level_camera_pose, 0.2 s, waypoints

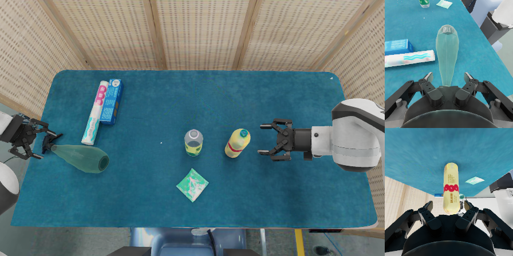R 242 715 234, -86 48 18, -20 2 -98, 85. L -556 796 233, 53 83 -19, -29 -4 -96, 85. Camera 890, 0 93 36, 100 0 0
R560679309414548518480502402085 L361699308553583481471496404085

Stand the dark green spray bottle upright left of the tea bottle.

R563677306415551516481500402085 L361700310556581482470499405085
